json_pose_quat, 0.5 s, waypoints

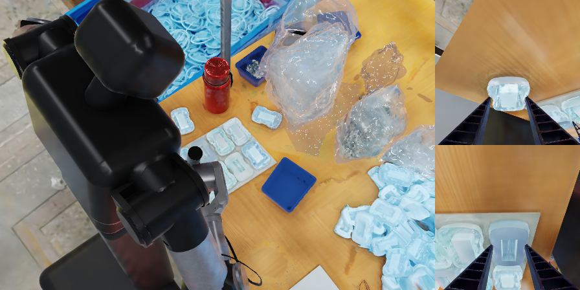R 122 -60 20, 1 17 -99, -100 4 0, 51. L 123 169 22, -27 -28 -92, 73 -68 0, 55. Camera -148 -560 1464, 27 36 -89, 80 -60 0
{"right": {"position": [0.122, -0.060, 0.020], "rotation": [0.062, -0.689, 0.720, 0.058], "gripper": 0.051}, "left": {"position": [0.123, 0.169, 0.022], "rotation": [0.077, 0.899, 0.391, -0.181], "gripper": 0.055}}

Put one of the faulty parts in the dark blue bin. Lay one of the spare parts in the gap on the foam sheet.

{"right": {"position": [0.122, -0.058, 0.020], "rotation": [0.065, -0.691, 0.718, 0.058], "gripper": 0.036}, "left": {"position": [0.123, 0.167, 0.022], "rotation": [0.078, 0.900, 0.390, -0.180], "gripper": 0.036}}
